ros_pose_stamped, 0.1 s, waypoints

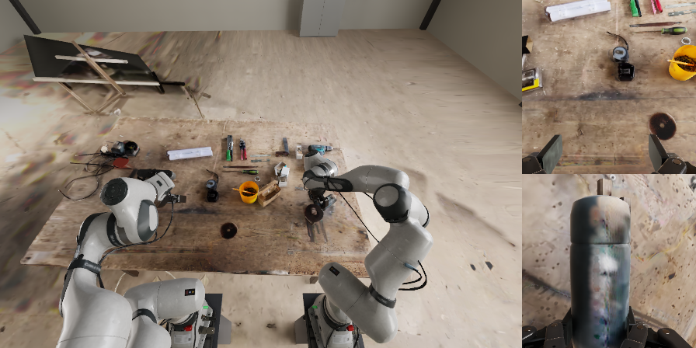R 508 -343 57, -36 -25 -90, -75 -50 44, 55. L 349 358 405, 49 1 -87, -3 -100 -3, 89. Camera -117 -15 1149, 63 1 -78, 0 -100 -1
right_pose: {position: {x: 0.5077, y: -0.3432, z: 0.0568}, orientation: {x: 0.860, y: -0.458, z: -0.104, w: 0.201}}
right_gripper: {position: 0.0555}
left_pose: {position: {x: 0.3490, y: 0.3581, z: 0.4053}, orientation: {x: -0.968, y: 0.020, z: -0.251, w: 0.009}}
left_gripper: {position: 0.0892}

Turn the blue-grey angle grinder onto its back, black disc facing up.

right_pose: {position: {x: 0.5064, y: -0.3428, z: 0.0557}, orientation: {x: 0.863, y: -0.453, z: -0.104, w: 0.199}}
right_gripper: {position: 0.0150}
